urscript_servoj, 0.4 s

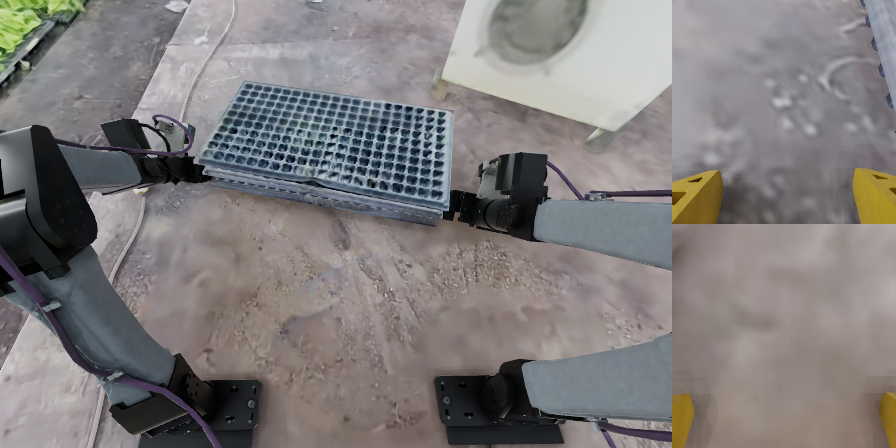R joints -6 95 40 -1 -1 8, 365 -285 18, 56 -4 -83, -20 -97 -10, 93. L joints 20 128 78 2 30 19, 525 356 19, 71 -27 -65, -24 -96 13, 62. Camera 52 12 553, 47 1 -88, -2 -100 -2
servoj([-0.1052, 1.6639, 0.6981, -0.0108, -0.0239, 0.1358]) # right
rq_move(1) # right
servoj([0.3556, 2.2265, 1.3547, 0.0305, 0.5273, 0.3357]) # left
rq_move(85) # left

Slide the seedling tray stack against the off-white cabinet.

servoj([-0.2095, 1.6091, 0.6841, -0.0350, -0.2076, 0.0509]) # right
rq_move(0) # right
servoj([0.2170, 2.1518, 1.2966, 0.0469, 0.5367, 0.2556]) # left
rq_move(83) # left
